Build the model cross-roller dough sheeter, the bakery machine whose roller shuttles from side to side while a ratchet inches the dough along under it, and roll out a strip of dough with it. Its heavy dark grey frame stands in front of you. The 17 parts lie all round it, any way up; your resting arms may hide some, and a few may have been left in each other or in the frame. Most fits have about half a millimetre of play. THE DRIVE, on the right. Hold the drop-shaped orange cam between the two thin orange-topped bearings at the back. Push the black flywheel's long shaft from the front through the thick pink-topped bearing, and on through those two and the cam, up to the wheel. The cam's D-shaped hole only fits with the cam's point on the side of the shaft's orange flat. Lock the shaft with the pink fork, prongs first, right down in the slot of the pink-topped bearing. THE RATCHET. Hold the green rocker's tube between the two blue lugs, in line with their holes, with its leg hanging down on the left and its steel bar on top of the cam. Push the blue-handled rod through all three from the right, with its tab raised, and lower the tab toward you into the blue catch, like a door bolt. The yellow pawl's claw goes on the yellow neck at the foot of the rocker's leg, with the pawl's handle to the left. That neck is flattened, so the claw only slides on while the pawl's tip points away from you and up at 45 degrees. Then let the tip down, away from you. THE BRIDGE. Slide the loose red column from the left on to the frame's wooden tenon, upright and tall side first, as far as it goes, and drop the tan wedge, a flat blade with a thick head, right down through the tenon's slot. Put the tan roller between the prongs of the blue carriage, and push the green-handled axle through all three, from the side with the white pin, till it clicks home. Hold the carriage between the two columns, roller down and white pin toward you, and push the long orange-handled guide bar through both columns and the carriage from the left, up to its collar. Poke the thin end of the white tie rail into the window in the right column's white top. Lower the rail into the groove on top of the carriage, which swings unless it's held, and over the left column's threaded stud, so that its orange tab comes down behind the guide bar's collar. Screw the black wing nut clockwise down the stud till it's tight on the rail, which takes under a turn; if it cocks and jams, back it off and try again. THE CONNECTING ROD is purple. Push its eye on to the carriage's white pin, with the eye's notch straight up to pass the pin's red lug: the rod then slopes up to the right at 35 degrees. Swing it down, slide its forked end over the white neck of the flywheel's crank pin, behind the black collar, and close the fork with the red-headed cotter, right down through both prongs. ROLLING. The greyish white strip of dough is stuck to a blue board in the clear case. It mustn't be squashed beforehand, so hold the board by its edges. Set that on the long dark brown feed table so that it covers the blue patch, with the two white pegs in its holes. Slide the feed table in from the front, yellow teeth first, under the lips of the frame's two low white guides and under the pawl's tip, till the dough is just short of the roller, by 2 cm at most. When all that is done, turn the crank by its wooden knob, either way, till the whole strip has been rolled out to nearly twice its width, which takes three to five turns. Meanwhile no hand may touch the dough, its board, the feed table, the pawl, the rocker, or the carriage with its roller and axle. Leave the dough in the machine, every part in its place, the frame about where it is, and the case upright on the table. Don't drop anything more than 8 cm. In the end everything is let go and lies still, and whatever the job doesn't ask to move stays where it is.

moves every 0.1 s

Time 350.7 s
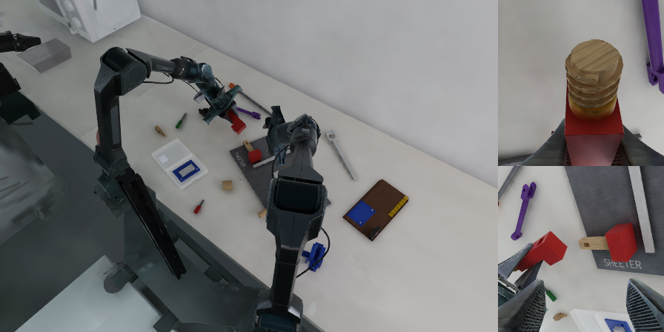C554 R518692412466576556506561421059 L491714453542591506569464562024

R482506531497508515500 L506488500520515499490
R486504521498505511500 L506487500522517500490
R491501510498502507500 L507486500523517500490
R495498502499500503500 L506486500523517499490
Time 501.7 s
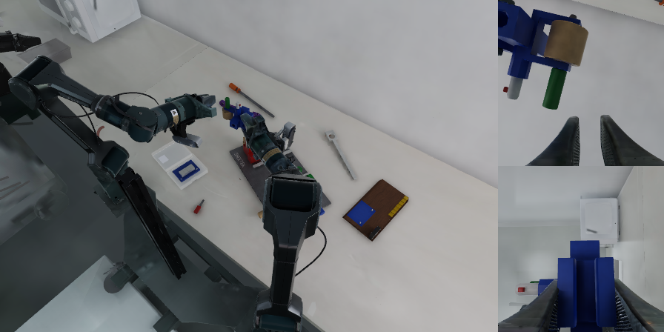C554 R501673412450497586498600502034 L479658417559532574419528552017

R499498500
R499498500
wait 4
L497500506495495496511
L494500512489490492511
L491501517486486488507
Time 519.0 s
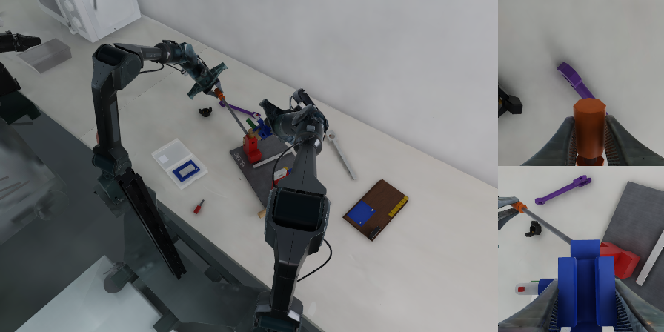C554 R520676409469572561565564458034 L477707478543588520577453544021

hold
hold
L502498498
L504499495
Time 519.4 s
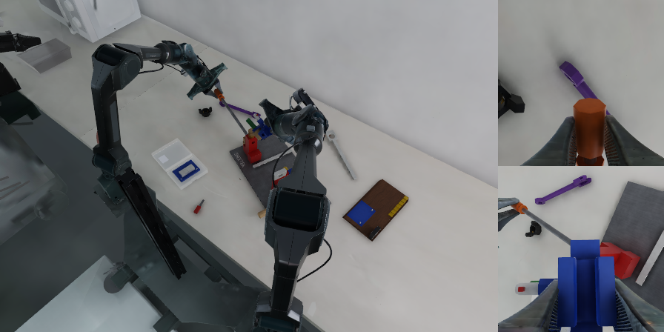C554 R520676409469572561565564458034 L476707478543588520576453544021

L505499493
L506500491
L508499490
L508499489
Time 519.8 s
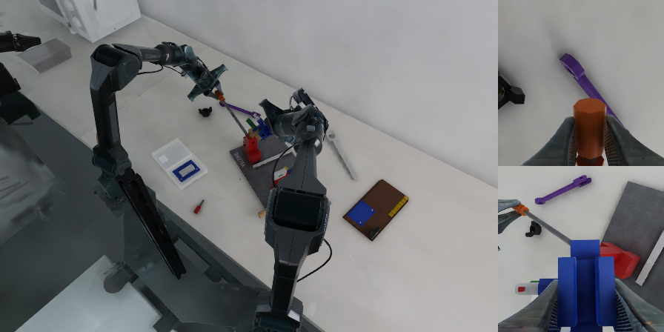C554 R520676409469572561565564458034 L477707476543588521576453544021

L507500490499500499490
L506501490
L505501493
L505500495
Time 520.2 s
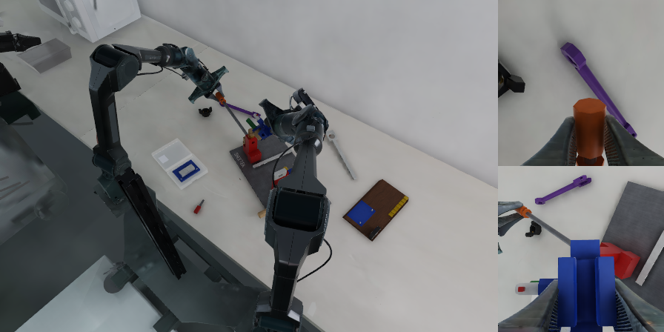C554 R520676409469572561565564458034 L478708474543588520576453545021

L506499494
L506499492
L507499491
L508499490
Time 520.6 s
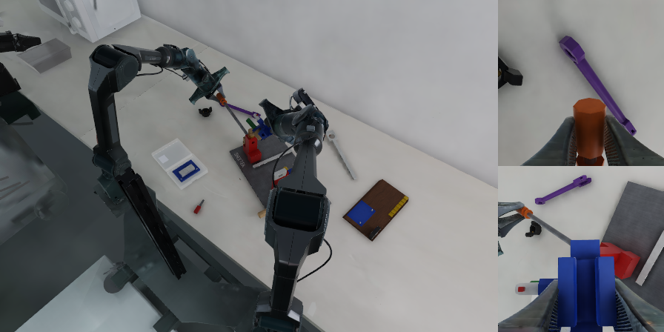C554 R520676409469572561565564458034 L479707472543588520576452545021

L506499492
L505499495
L503499498
L503499498
L503499498
L503499498
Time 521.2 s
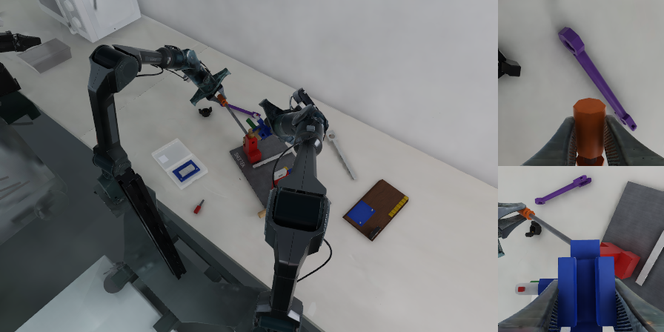C554 R520676409469572561565564458034 L480707471543588520576453545021

L502500499
hold
hold
hold
R498509499500495497490
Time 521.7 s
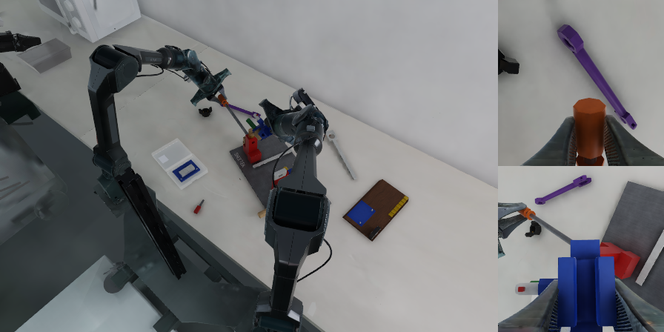C554 R520676409469573561565563458034 L480707470543588520576453544021

R495518498500491493490
R493525496500485488490
R491530495500482486490
R490529495500480484490
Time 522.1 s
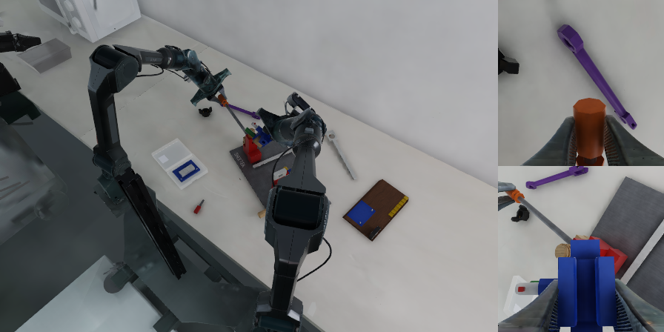C554 R519682407469576557577556468034 L480707470543588520576453544021

R490527495501479484490
R491522497502479484490
R492519498502479484490
R492516499502479484490
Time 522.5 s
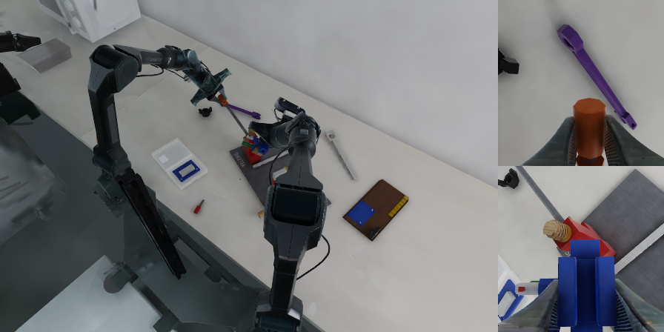C554 R517687405469580552590543488034 L480707470543588520576453544021

R492515500502479484490
R492512502503479485490
R493510504503478485490
R493508506503478485490
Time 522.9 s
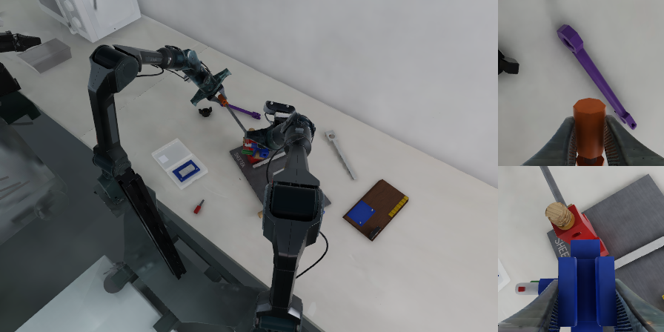C554 R516690405471582549596528509034 L480707470543588520576453544021

R493508506503478485490
R492509506503478485490
R493509507503478485490
R494512508502479486490
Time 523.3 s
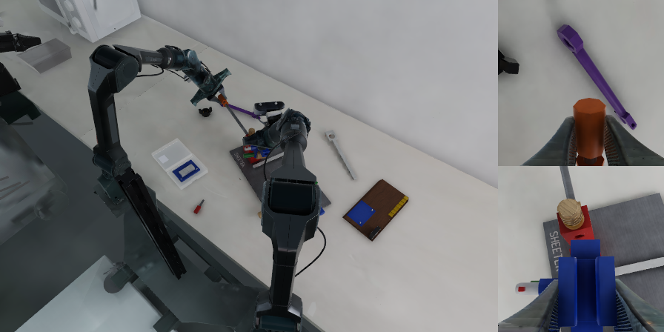C554 R515692407474585546594512532034 L480707470543588520576453544021

R494515508502480486490
R495519505501485490490
R495520503500490494490
R497518504501495497490
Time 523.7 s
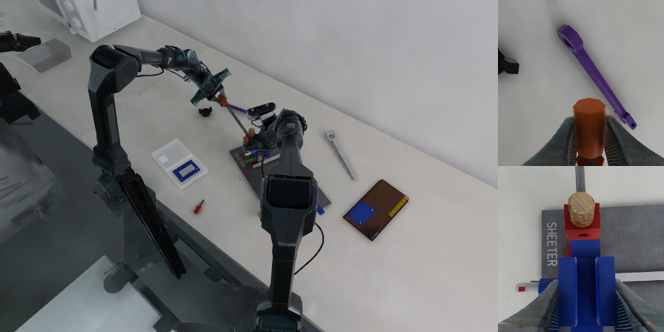C554 R514696408475587544589502545034 L480707470543588520576453544021

R497515503500497498490
R496514502
R496514501
R496515501
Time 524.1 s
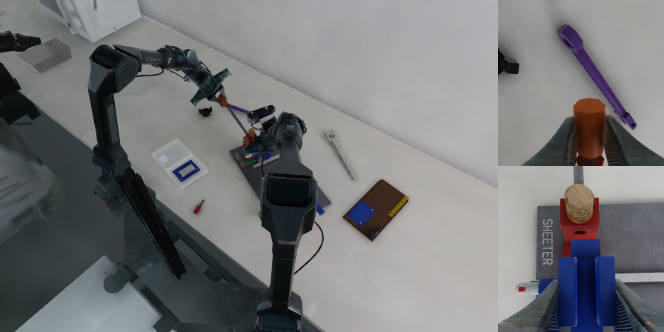C554 R515699409476587544589501546034 L480707470543588520576453544021

R496515501
R495515501
R495512502
R496509501
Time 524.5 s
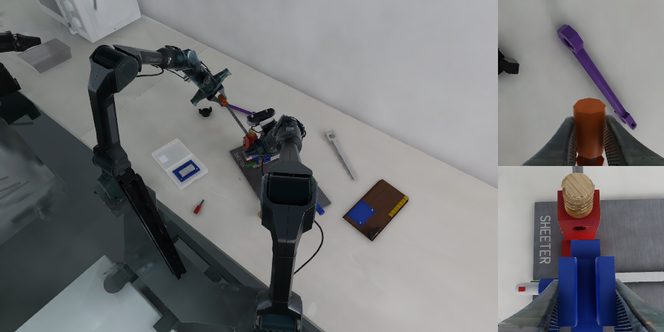C554 R515702409476587544589501546034 L480707470543588520576453544021

R496507501
R496506501
R495505501
R495506501
R496505501
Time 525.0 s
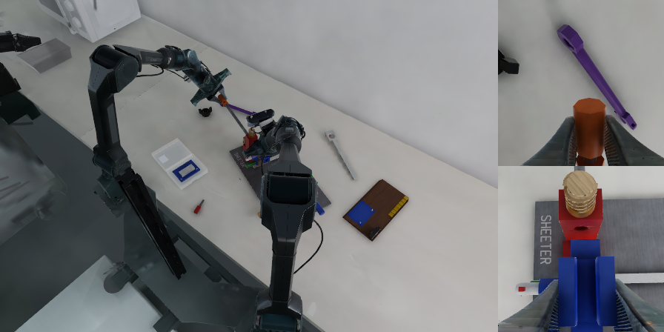C554 R514703409476587543588501547034 L480707470543588520576453544021

R497503500
hold
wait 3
R500499500
R499499500501500501490
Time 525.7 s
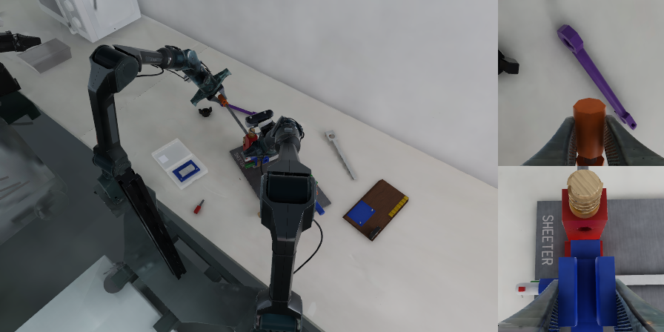C554 R513704409476587543588501547034 L480707470543588520576453544021

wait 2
R500498501
R501498501
R501498500
hold
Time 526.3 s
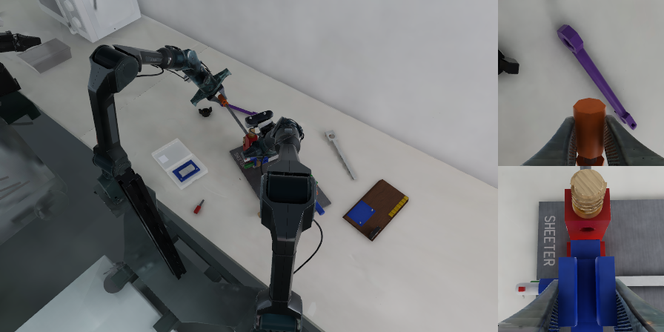C554 R513704409475587543588502547034 L480707470543588520576453544021

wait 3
R500499501 L503500496499501500490
R501499501 L506501491498501499490
R501498501 L508501486
R500498500 L510501483
R500498500 L508500484
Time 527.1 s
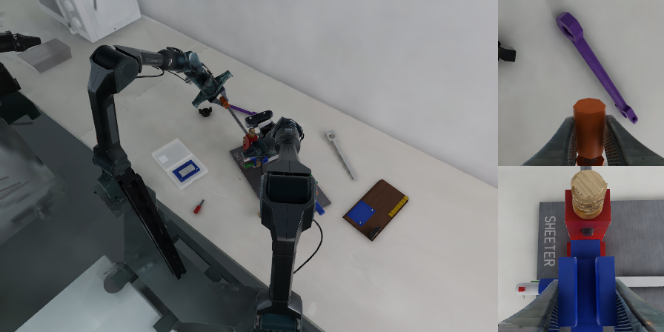C554 R513704409475587543588502547034 L482708468544588519576453544021

R500498500 L507499486
L506499488
R499499500 L507499486
L508500484
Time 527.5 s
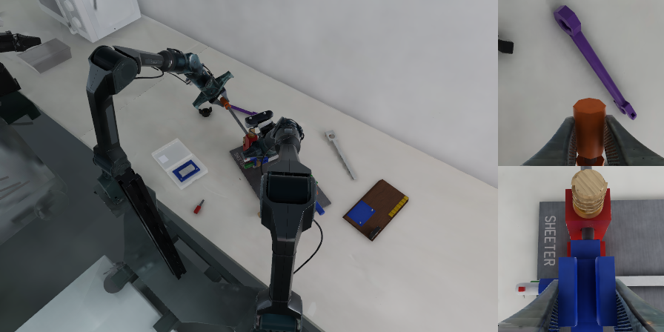C554 R513704409475587543588502547034 L483707467544587521576452544021

L508501484497500500490
L508502485496501500490
R500500501 L507502486496501500490
R500500502 L507502486496501500490
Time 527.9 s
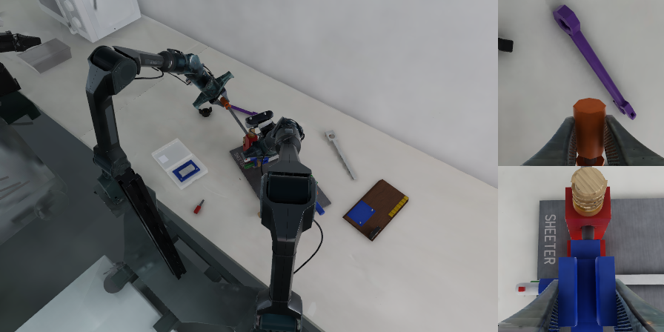C554 R513704408475587543588502547034 L483707466543587522576452544021

R501501502 L507502486496501500490
R501500502 L507502486496501500490
R501499502 L507502486496501499490
R501499502 L506502487496501499490
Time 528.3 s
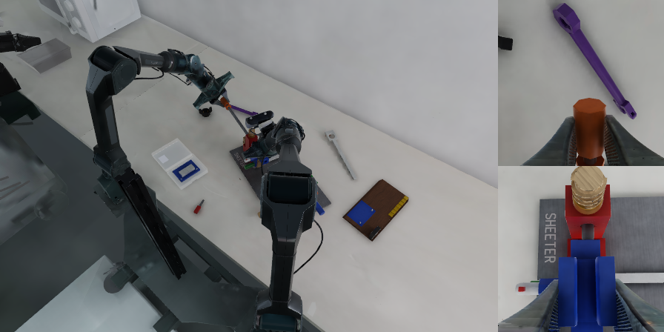C554 R513704408475587543588502547034 L483707466543588522576452544021

R500499503 L506502488496501499490
R500500503 L506502488496501500490
R500500504 L505501489496501500490
R499500504 L505501490496501499490
R499499504 L505501491497501499490
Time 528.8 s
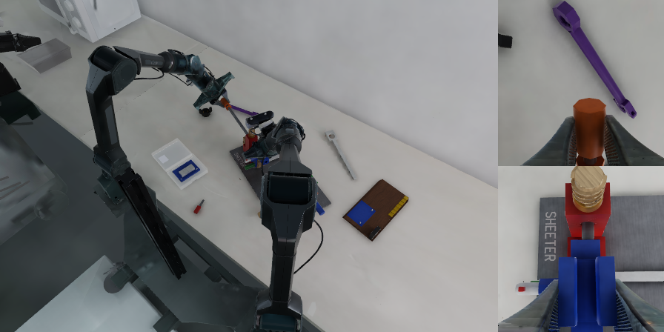C554 R514704408475587542588502548034 L483707466543588522576452544021

R499500504 L505501491497501499490
R499500504 L505501491497501499490
R499499503 L505501491497501500490
R500499503 L505501491497501500490
R500499503 L505501491496500499490
R499500503 L505501491496501499490
R500499503 L504501491497501500490
R500499503 L504501491497501500490
R500499503 L505501491496500499490
R500499503 L504501493497500500490
R500499503 L502501495
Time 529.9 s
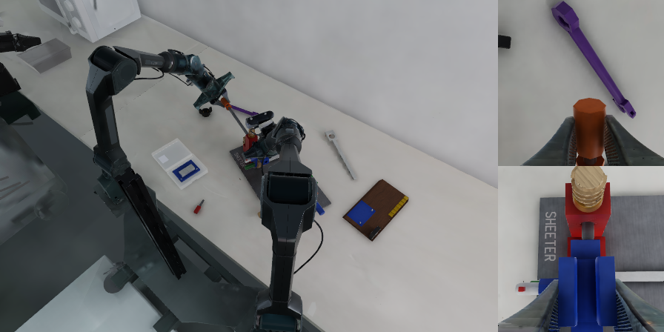C554 R514704408475587542588502548034 L483707466543587522576452543021

R499499503 L501501496498500500490
R500500503 L501501498
R500499503 L500502500499500500490
R500499503 L498502501
R500499503 L499502500
R500500503 L499502499
R500500502 L499502499
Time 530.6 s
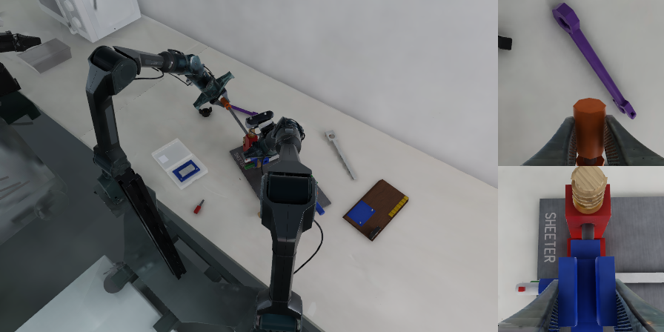C554 R513704408475587543588502548034 L483707466543587522576452544021

R500499502 L499502499
L499502498
L500502498
hold
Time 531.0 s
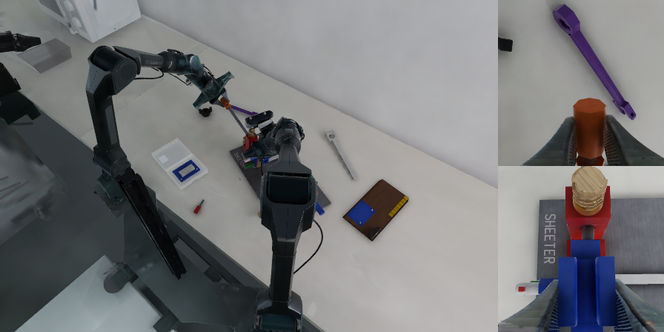C554 R513704408475587543588502548034 L483707466543587522576451544021

hold
R501499502 L502502496
R501499502 L503502494497499500490
R501499503 L505502491
R501498503 L506502488
R501498503 L507501486
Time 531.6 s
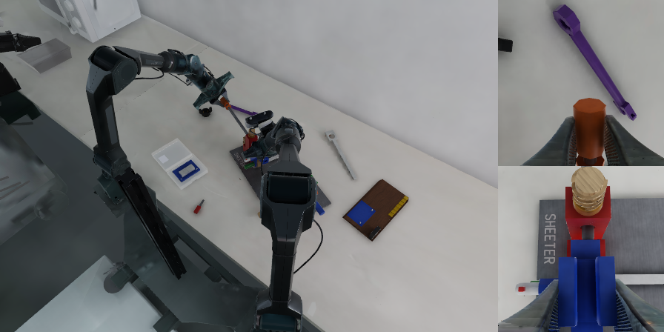C554 R513704408475587543588502548034 L483707466543588522576452544021

R501497503 L507501486
R500497502 L507501487
R499497502 L507501487
R499498502 L507501487
R499498502 L507501487
R499499502 L507501487
R499499502 L507501487
R500500502 L507501487
R500499503 L507501487
R501498503 L507501487
R500498502 L507501487
R500498502 L507501487
R500498502 L507501487
R500498502 L507501487
R500498502 L507501487
R500498502 L507501487
R500498502 L507501487
R500498502 L507501486
R500498502 L507501487
R500498502 L507501487
R500498502 L507501487
R500498502 L507501487
R500498502 L507501487
R500498502 L507501487
R500498502 L507501487
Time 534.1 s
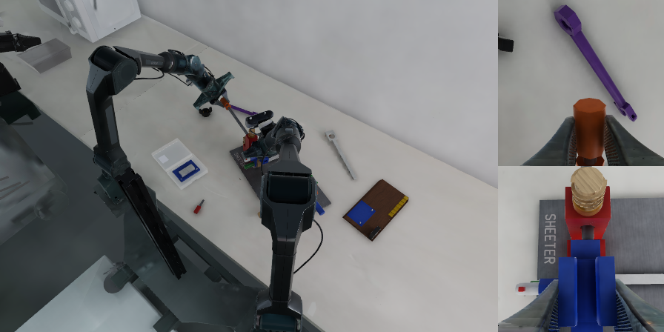C554 R513704408475587543588502547034 L483708466543588523576452544021

R500498502 L506500489
R500498502 L505500491498500500490
R500498502 L504500493
R500498502 L503500495499500500490
R500498502 L502500497
R500498502 L501500499500500500490
R500499502 L499500501
R500498502 L498500503
R500498502 L498500503
R500498502 L499500502
hold
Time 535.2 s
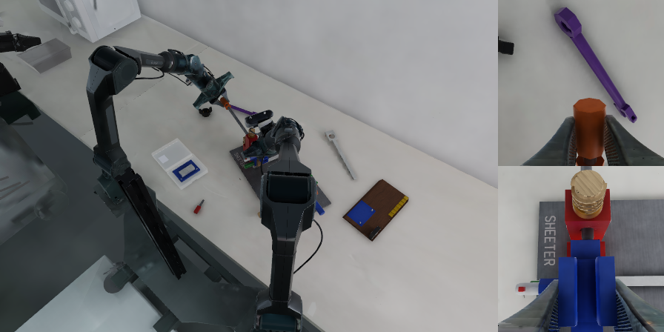C554 R513704409475587543588502547034 L483708467543588523576452544021

hold
hold
hold
R501499500 L501500497
R502499500501500500490 L503500493498500500490
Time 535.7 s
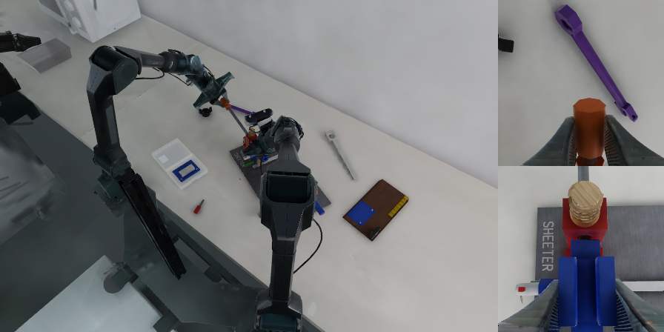C554 R513703410475586545588501547034 L483708466543588521576452544021

R503501496 L504499491
R502501495 L503499492
R503501495 L503499494
R503500494 L501498495
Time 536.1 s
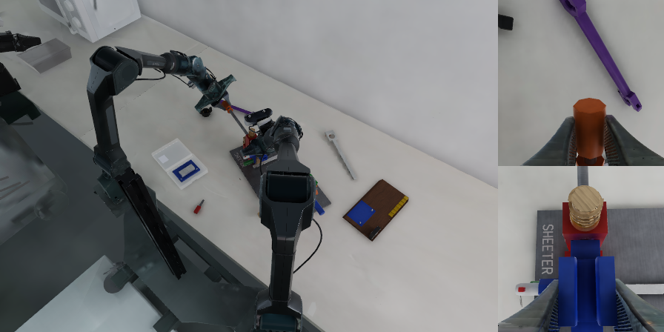C554 R512703411475586545588501547034 L484708463542589519576454546021

R502500494 L501498496
R502499494 L501498497
R501500494 L501498498
R500500494 L501498499
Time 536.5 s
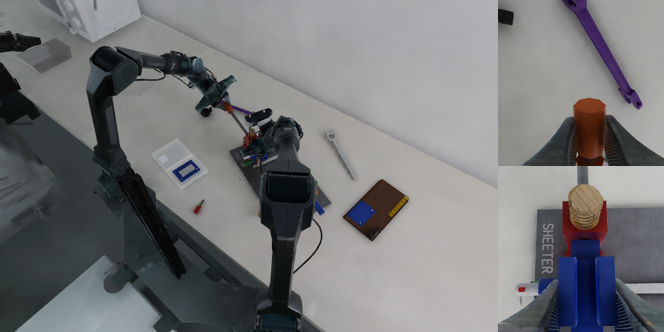C554 R513703411475586545588501547034 L485708462542589519576454546021

R500501494 L500498499
R500501495 L500498499
R500502495
R501502496
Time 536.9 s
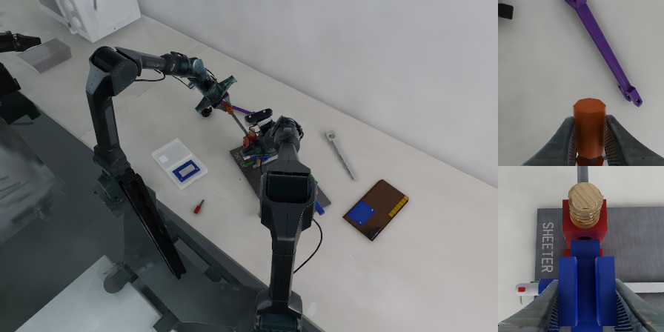C554 R513703410475586545588501547034 L485708461542588519576454546021

R501501496 L499499502
R501501496 L499499503
R501501496 L499499503
R500501496 L499499503
R500501496 L499499503
R500501496 L499499503
R500501496 L499499503
R500501496 L499499503
R500500497 L499499503
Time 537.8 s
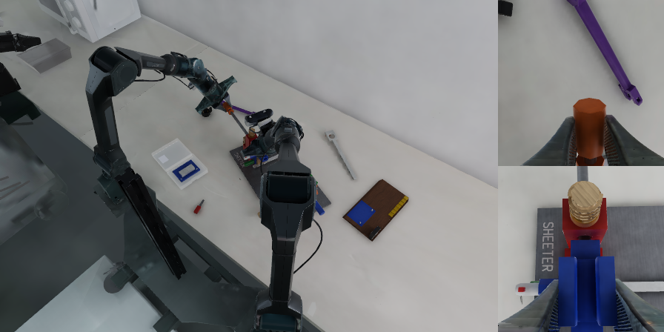C554 R513703410475586545588501547034 L485708461543588519576454546021

R500501497 L499499503
R500501497 L499499503
R500500497 L499499503
R500501498 L499499503
L499499503
L499500502
L499499502
hold
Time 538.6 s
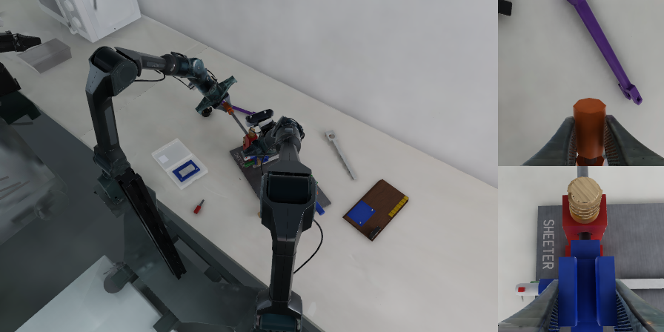C554 R513703410475586544588502547034 L485708461543588519576453545021

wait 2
R500501499 L502499497
R500501497 L505498494
R501501498 L507498490
L509499485
L510501481
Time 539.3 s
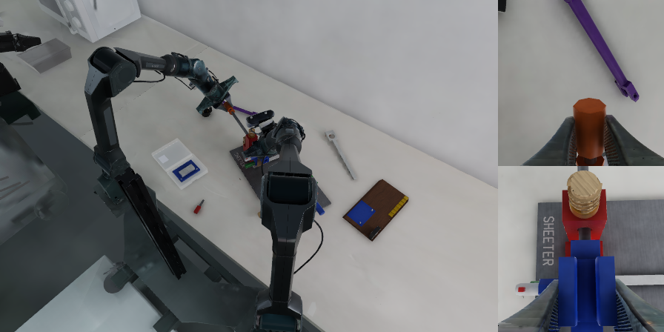C554 R514703409475586544588502547034 L486707460542588521577453544021

L511502478
L512502477498499499490
L512501478
L511501478
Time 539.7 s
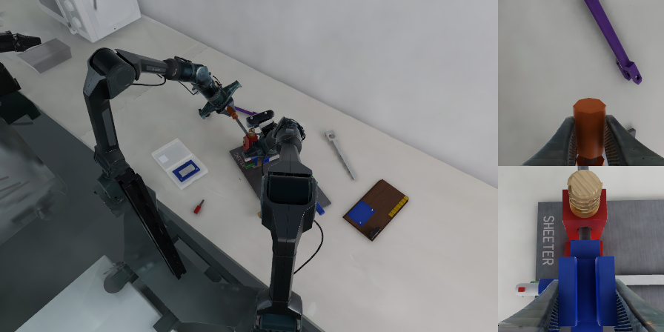C554 R514703409475586544588502547034 L489707454542588521576453544021

L511500479
L511500480
R498500501 L513500477
R499500502 L514500476497500498490
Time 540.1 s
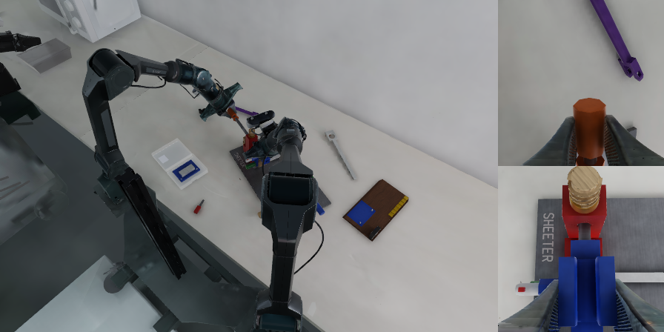C554 R514703408475586543588502548034 L490707453541588523576453545021

R499500503 L513500477497501498490
R498500503 L514500476496501498490
R499501502 L511499480497500498490
L509499484
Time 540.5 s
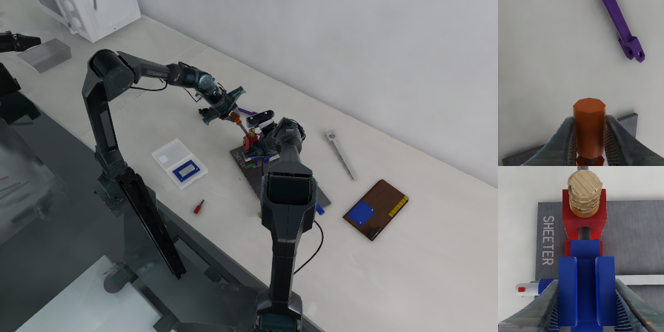C554 R514703409475586544588501547034 L493707448542588521576453544021

L508499484
L507499487
L506500490
L505500491
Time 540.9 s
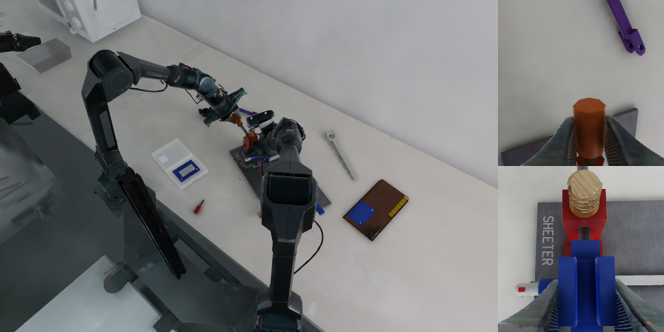C554 R514703409475586544588501547034 L493707446542588521576453544021

L505500492
L504500493
L504500493
L504500494
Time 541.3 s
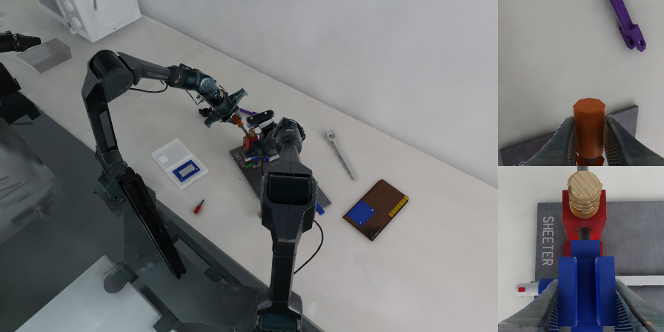C554 R514703409475586544588501547034 L494707445543588521576453544021

L502499496
L501499498
hold
hold
L504500493
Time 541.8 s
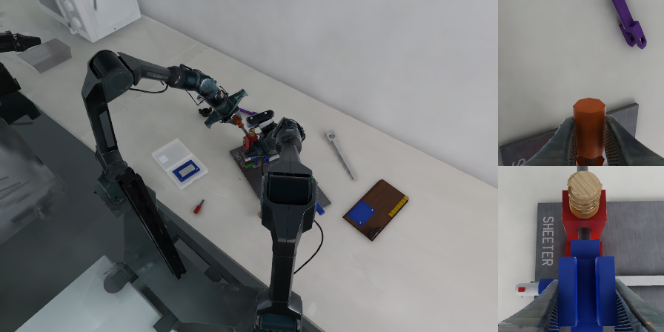C554 R514703409475586544588501547034 L494707444543588521576453544021

R499501499 L508500487
L511499482
L511499482
L511499483
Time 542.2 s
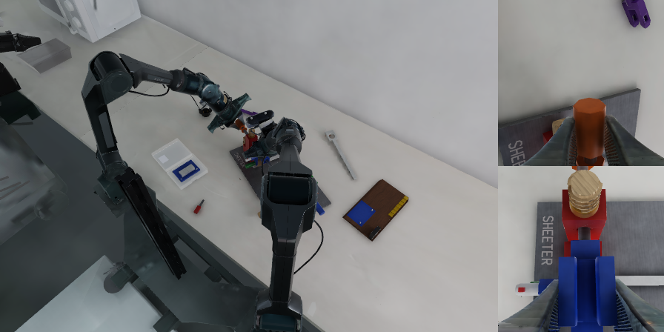C554 R514703409475586544588501548034 L497707439543588520576453545021

L510499485502499500490
L508499489
L507499491
R499500500 L508499490
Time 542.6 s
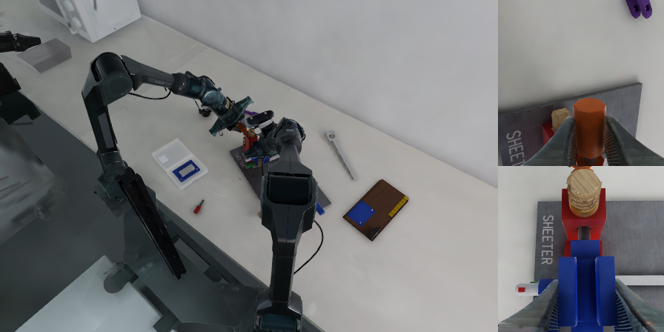C554 R514703409475586544588501548034 L499707436541588522576453546021

R500500500 L508499490
R499501500 L509499489
L508499491
R499501500 L507499491
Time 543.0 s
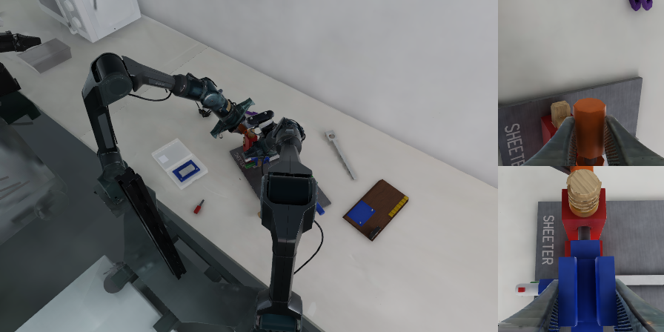C554 R514703409475586544588501548034 L500707434541588523576453545021

R498500500 L508499490
L508499490
R499499500 L508499490
R499500500 L508499490
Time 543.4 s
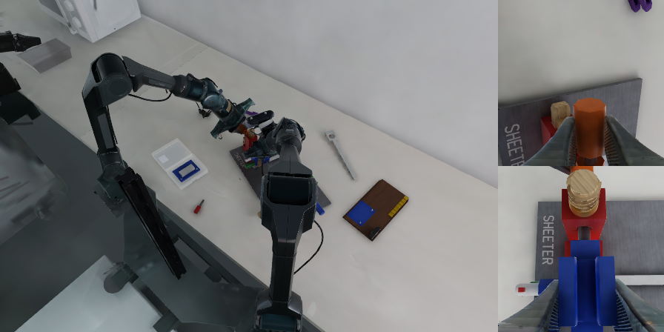C554 R514703409475586544588501548034 L500707434541588523576453545021

L508499490
L508499490
L508499490
L508499490
L508499490
L508499490
L508499490
L508499490
L508499490
L508499490
L508499490
L508499490
L508499490
L508499490
L508499491
